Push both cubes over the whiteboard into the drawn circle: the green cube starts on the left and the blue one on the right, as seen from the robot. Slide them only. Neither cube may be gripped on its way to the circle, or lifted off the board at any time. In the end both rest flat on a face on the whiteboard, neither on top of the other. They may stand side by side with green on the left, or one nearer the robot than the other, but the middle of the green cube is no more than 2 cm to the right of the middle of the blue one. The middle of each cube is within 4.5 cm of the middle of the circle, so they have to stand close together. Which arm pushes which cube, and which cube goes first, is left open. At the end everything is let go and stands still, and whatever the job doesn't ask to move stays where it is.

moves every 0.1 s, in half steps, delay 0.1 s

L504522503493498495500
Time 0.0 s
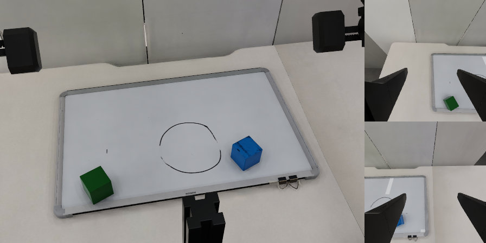C548 R572602394487562577599500516087 L423599371487567573599501517086

L511578504476494484500
L521650496454486472500
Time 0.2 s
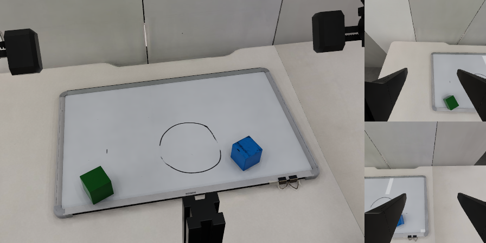C548 R572602394487562577599500516087 L424605371488572568598499518086

L533702475435476464500
L540720444423468466500
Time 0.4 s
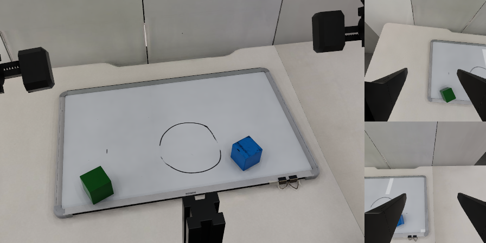C548 R572602394487562577599500516087 L427625368493586550596492527086

L543708416422464472500
L538676399426466481500
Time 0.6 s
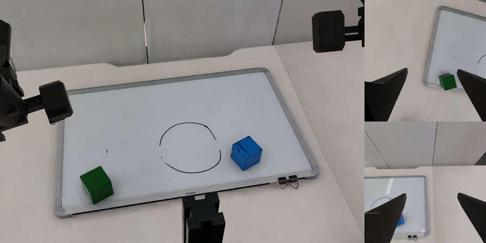C548 R572602394487562577599500516087 L432646360497597523591493541086

L529630406439472489500
L518574434462480495500
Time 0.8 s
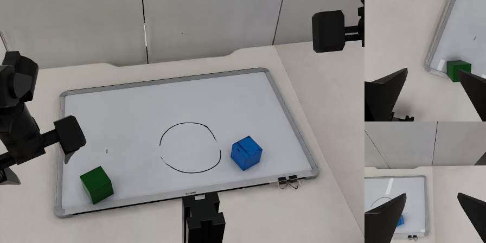C548 R572602394487562577599500516087 L435659349499600500586501552086

L507528473486492498500
L501504494
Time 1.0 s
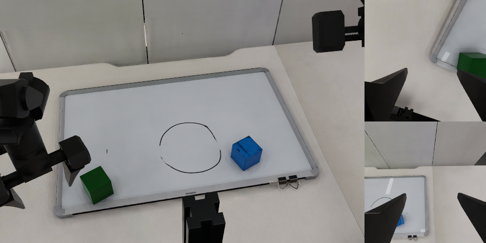C548 R572602394487562577599500516087 L435663345500600494584504555086

hold
hold
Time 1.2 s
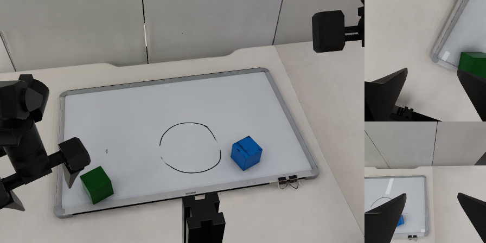C548 R572602394487562577599500516087 L435663345500600494584503555086

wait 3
R498502500
R494510499495502505500
R488522498490506510500
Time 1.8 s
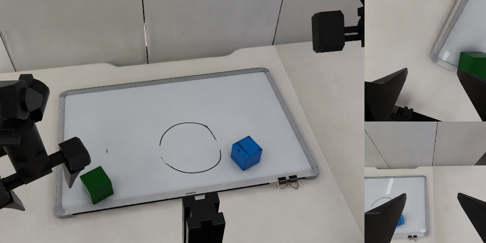C548 R572603394487563577599501516087 L435663345500600494584503555086

R482534497485508514500
R477546494481510517500
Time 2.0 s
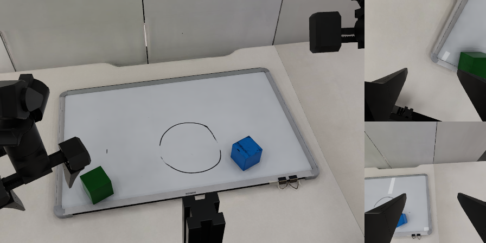C548 R570606394486566574599507513087 L435663345500600494584503555086

R471556491476514520500
R468562488472518521500
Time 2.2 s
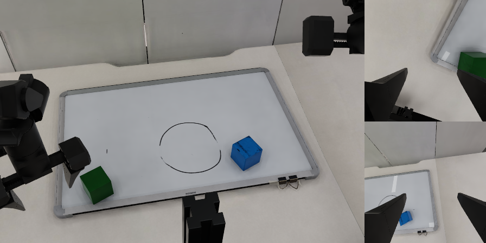C548 R567611393485570569599514507087 L435663345500600494584503555086

R466568484468520521500
R465572478466522522500
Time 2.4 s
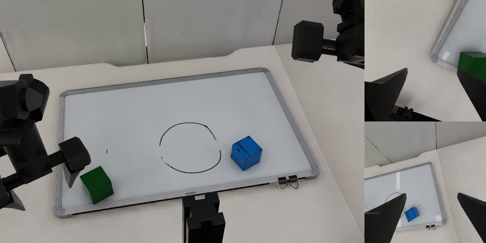C548 R564618391484576563598522498087 L435663345500600494584503555086

R464574471466526520500
R465574468464528518500
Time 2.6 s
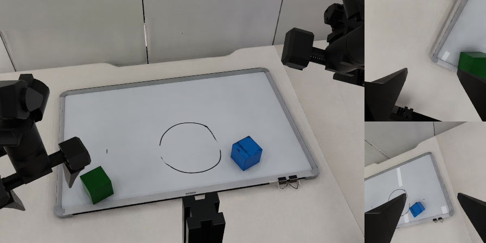C548 R560625389483582555595528487087 L435663345500600494584503555086

R466576464463532516500
R468576460461534514500
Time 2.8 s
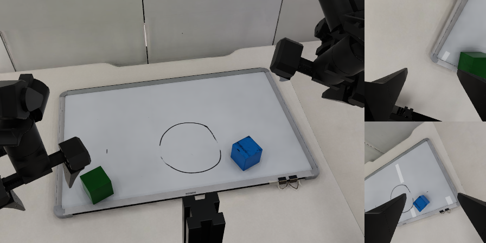C548 R557632385484588545591531473087 L435663345500600494584503555086

R471572454462536510500
R476568451464536508500
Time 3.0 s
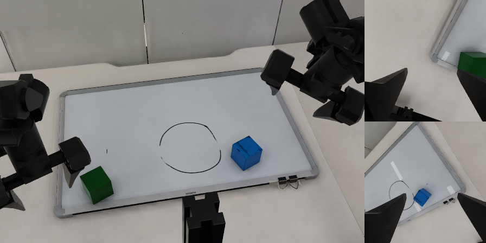C548 R554639381486593535586529457087 L435663345500600494584503555086

R478566450465536504500
R482562450467536500500
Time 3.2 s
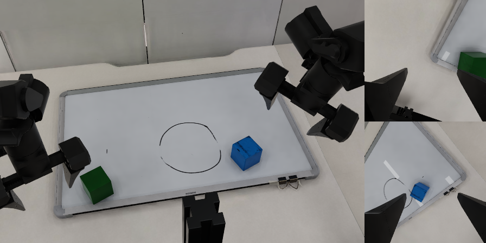C548 R552646376489596525579524443087 L435663345500600494584503555086

R486554451470534497500
R490548454474532496500
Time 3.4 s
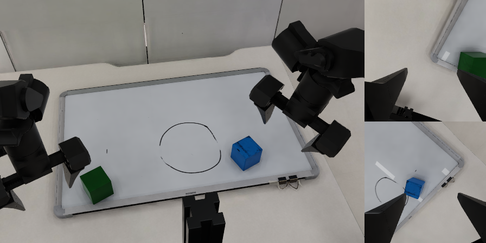C548 R550651371492598516571517432087 L435663345500600494584503555086

R494542454477530494500
R495536459481526493500
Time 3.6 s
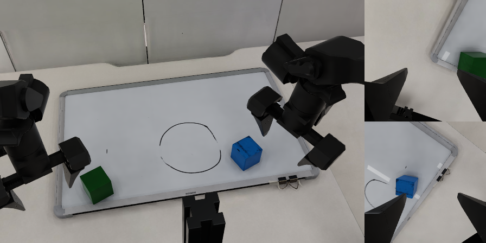C548 R550656366496600509564509424087 L435663345500600494584503555086

R498530465483522491500
R499522473487518492500
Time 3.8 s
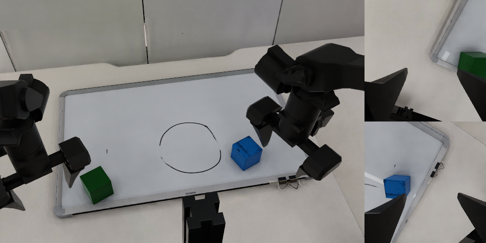C548 R549659363499600503558503418087 L435663345500600494584503555086

R500516480491514494500
R500510488496508497500
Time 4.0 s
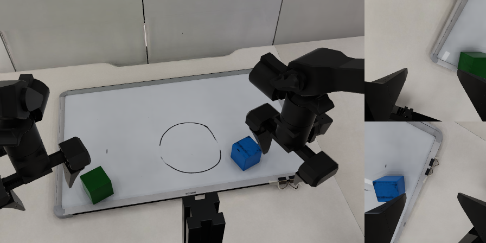C548 R549660361502600500554499416087 L435663345500600494584503555086

R501504496
hold
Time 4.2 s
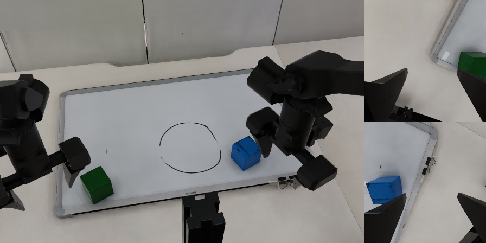C548 R549661360502600499552498415087 L435663345500600494584503555086

hold
hold
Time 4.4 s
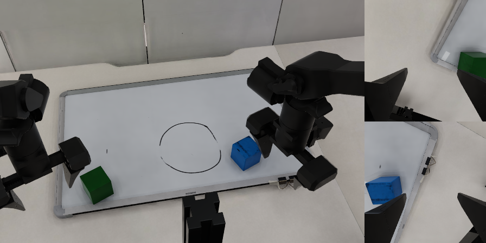C548 R549661360502600499552498415087 L435663345500600494584503555086

hold
R498510500 L502512500
R498518502 L502524500
R498522502 L504530503
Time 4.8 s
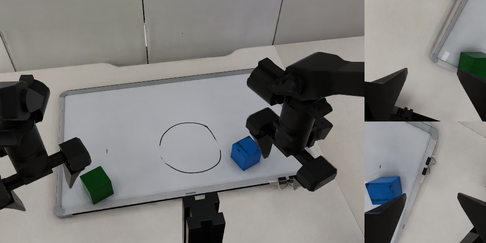C548 R549663360502600499553498415087 L436665345500600494584503554086

R498522502 L506530501
R498524502 L508530501
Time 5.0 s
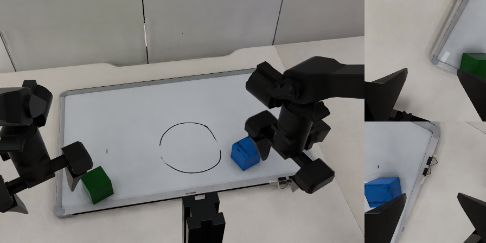C548 R549665360502600499553498415087 L436667346500600494584503554086

R498524502 L506528501498500502500
R495524503 L508526503
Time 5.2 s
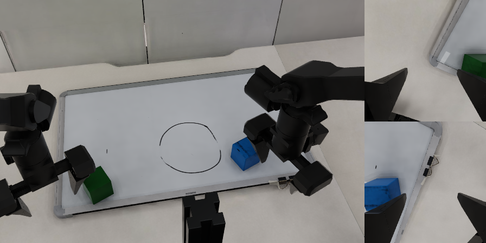C548 R548667360502600499553498415087 L437670346500600494584503554086

R495524503498498500500 L510526504
R495522503 L517520509
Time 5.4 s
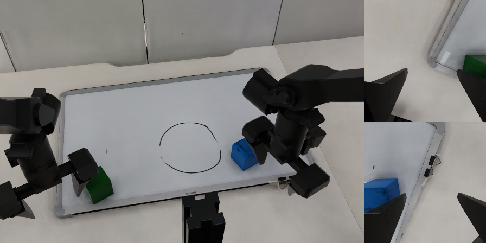C548 R548669361502600499553498415087 L438673346500600493584504554086

R495520505 L520512512500498500500
R494518509 L524504516500496500500
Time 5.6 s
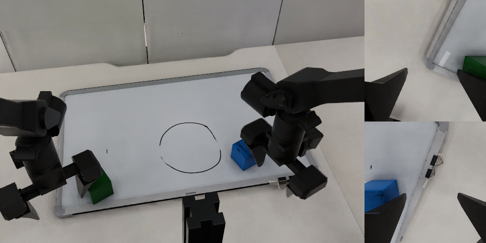C548 R548671361503600499553498415087 L440674347500600493584504554086

R492514513 L524502514500494500500
R493506519500494500500 L524500514
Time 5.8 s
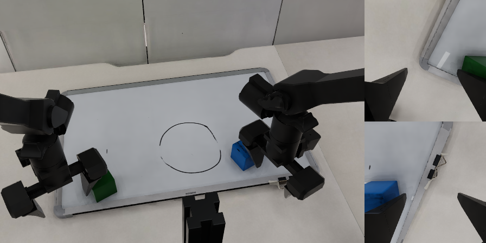C548 R547673362503600499553497415087 L442674349499600494583504556086

R497502520500488500500 L524500514500496500500
R498500522500482500500 L524500516500496500500
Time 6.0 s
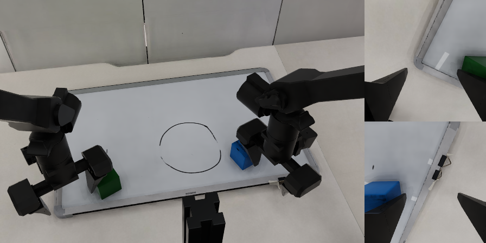C548 R546673365503600499557498418087 L444674350499600494582504557086

R500500522500480500500 L524502516
R500502522500480500500 L524502516
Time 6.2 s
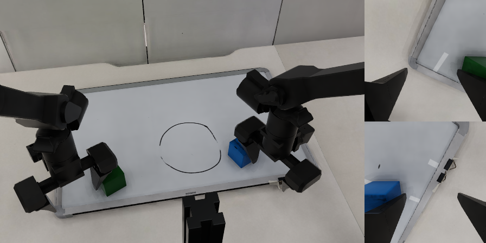C548 R546673367502600499562498422087 L447674352499600494581504558086

R500502522500480500500 L523500518498498500500
R499502520500480500500 L521500518
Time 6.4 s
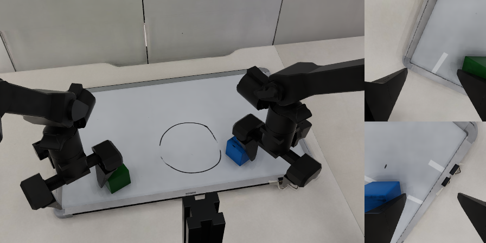C548 R546673369502600499567498426087 L449675354499600494581504558086

R498500522500480500500 L521502518
R498500522500480500500 L521502518
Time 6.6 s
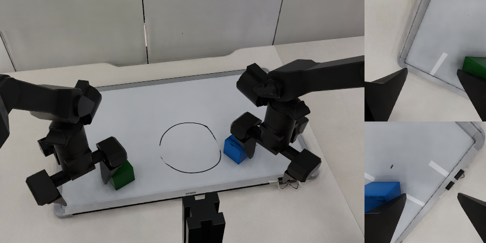C548 R546673371502600499572498431087 L451675355499600493581505559086

R496500522500478500500 L521500520502502500500
R496500524500478500500 L521500518
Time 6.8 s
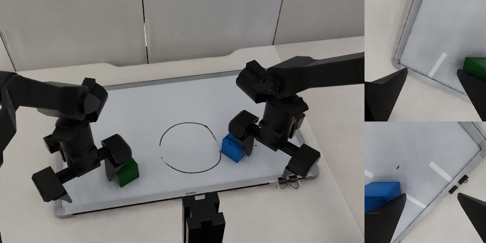C548 R546673373502600499577498436087 L453675357499600493581505558086

R496500522500478500500 L521500520500504500500
R494500521500478500500 L521500520
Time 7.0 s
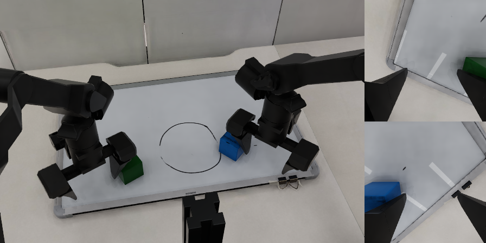C548 R545673376501600499582498443087 L455675359499600494582505557086

R494500521500478500500 L521500520500506500500
R492500523500478500500 L521502520500506500500
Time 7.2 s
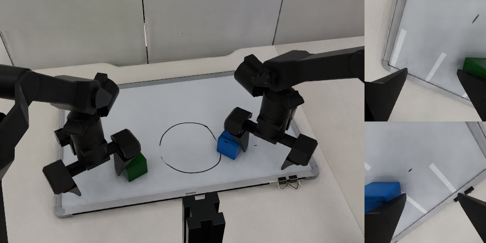C548 R545673378501600499586499449087 L457675361499600494583505556086

R492500521498480500500 L519502520500508500500
R492502521498480500500 L521502520500508500500
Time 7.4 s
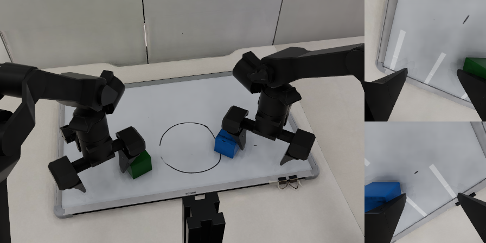C548 R544673380501600499590498456087 L459675363499600494584505554086

R490500521500478500500 L521500520500508500500
R490500521500478500500 L519500520498508500500
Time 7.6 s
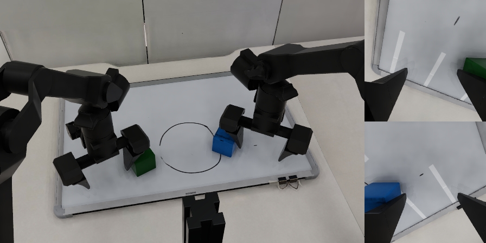C548 R543674382501600499593498462087 L461675366498600494585504552086

R491502519500478500500 L519500520498508500500
R489500518500478500500 L521502518500510500500
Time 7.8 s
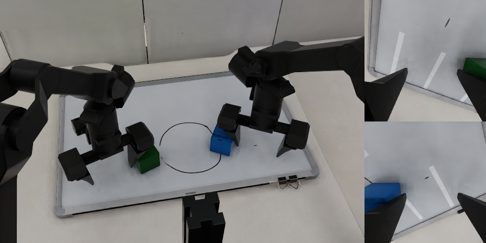C548 R542674384501600499595499469087 L463675368498600493587505550086

R486500520500478500500 L521502520500510500500
R486500520500478500500 L521502520500510500500
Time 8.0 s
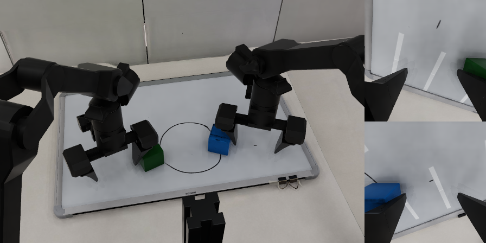C548 R541674386501600499597499477087 L465675370498600494588504546086

R487502518500478500500 L521500520500510500500
R485502516500478500500 L519500520500510500500
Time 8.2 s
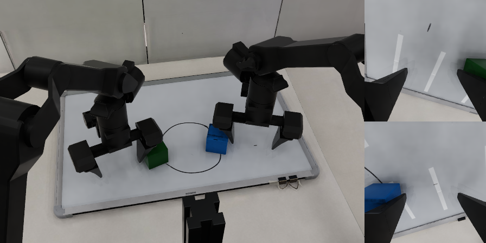C548 R540674388501600499599499484087 L467676372498600494590505544086

R483500515500478500500 L521500520500512500500
R485500516500478500500 L521500520500512500500
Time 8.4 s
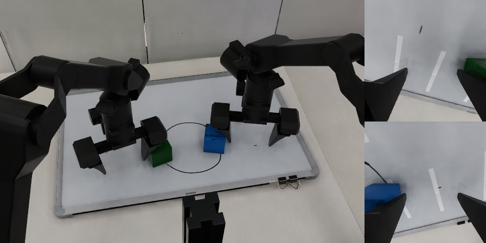C548 R538674389501600499600499492087 L469676374498600494591505540086

R485500516500478500500 L521500518500512502500
R483500515500478500500 L521502520500512502500
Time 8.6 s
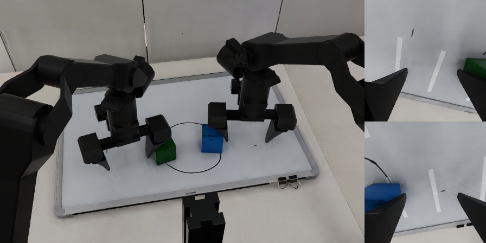C548 R537674391500600499600500500087 L471676376498600494593504536086

R481500515500478500500 L519502520500514500500
R481500513500480500500 L521502518500514500500
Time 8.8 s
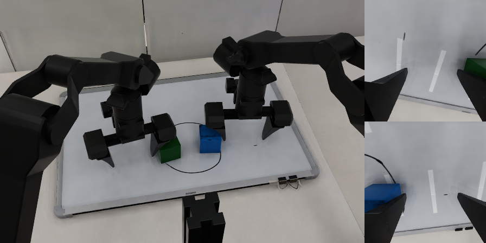C548 R535674393500600499600500507087 L474676378497600494595505532086

R482500511500480500500 L521500518500514500500
R484500511500482500500 L518500515502512500500
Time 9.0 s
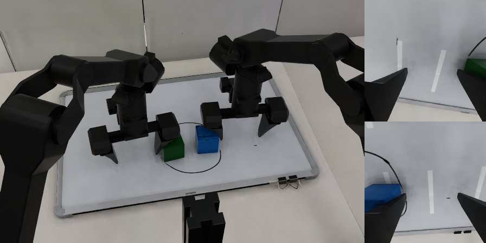C548 R533674394500600498599500514087 L476676379497600494596504527086

R486502510500484500500 L516500513504512501500
R491502505500490500500 L511502508502508500500
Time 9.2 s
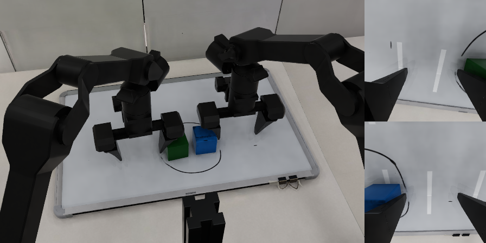C548 R532674395500600498598500519087 L477676381497600495597504523086

R494500501500494500500 L505502507502506502500
R504488503 L494488501
